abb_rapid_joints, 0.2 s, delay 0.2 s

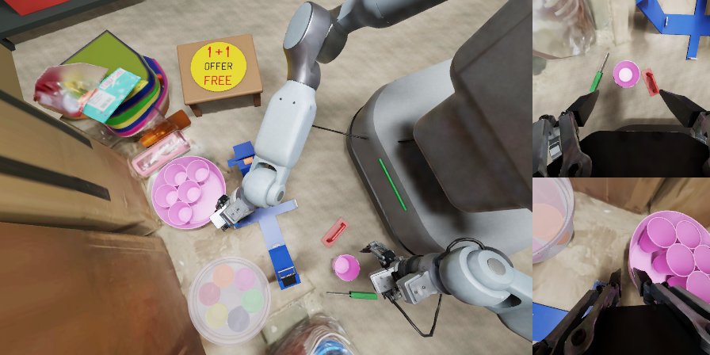R joints -34 65 -35 74 60 -37 39, 542 -125 86, 54 -4 -84, 30 -93 23, 23. L joints 87 -41 5 -132 -84 32 -69, 195 183 190, 26 -1 -97, -1 -100 1, 99. Camera 418 -16 937, -8 -19 -98, -92 39 0
T_ROB_R: MoveAbsJ [-33.6,65.1,-34.7,74.3,60.0,-36.7,38.9], vmax, fine, tool0;
T_ROB_R: g_MoveTo 23.0;
T_ROB_L: MoveAbsJ [86.9,-40.8,5.4,-131.7,-84.2,32.0,-68.5], vmax, fine, tool0;
T_ROB_L: g_MoveTo 99.3;

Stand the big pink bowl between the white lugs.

T_ROB_R: MoveAbsJ [-30.7,65.8,-38.5,69.1,60.4,-33.7,36.5], vmax, fine, tool0;
T_ROB_R: g_MoveTo 23.7;
T_ROB_L: g_MoveTo 99.9;
